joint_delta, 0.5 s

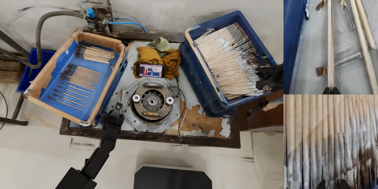R joints -95 28 76 -55 -2 64 4, 784 -172 263, 58 35 -73, 68 28 67, 13. L joints 42 -64 -61 93 54 18 -43, 615 433 17, 66 13 -74, -17 -93 -32, 3. Torso joints 100. Base. Camera 457 281 886, 29 1 -96, 8 -100 1

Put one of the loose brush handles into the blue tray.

R457508469474415558592501 L520429524654525561400497 B500500500
